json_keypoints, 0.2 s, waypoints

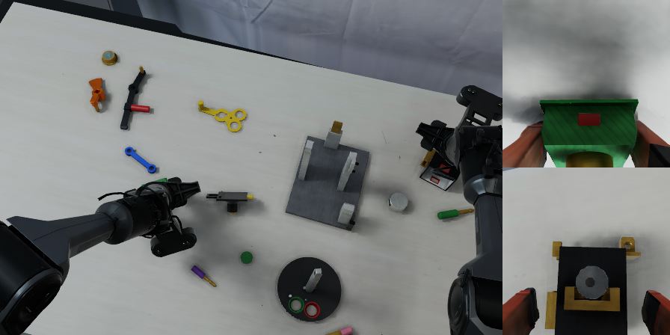R 566 -302 89, 47 -14 -87, -30 -95 0, 77. L 364 232 17, 42 26 -87, -53 85 -1, 57. Camera 68 -32 895, 41 10 -91, 25 -97 0
{"right": {"points": [509.5, -285.0, 192.8, 581.0, -256.0, 88.9, 552.0, -348.7, 88.4]}, "left": {"points": [313.0, 201.2, 121.6, 343.4, 265.0, 17.2, 384.3, 199.5, 17.7]}}

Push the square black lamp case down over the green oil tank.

{"right": {"points": [509.5, -284.9, 192.8, 580.9, -255.9, 88.8, 551.9, -348.8, 88.5]}, "left": {"points": [319.1, 193.0, 123.5, 350.1, 246.9, 19.3, 375.3, 220.4, 19.5]}}
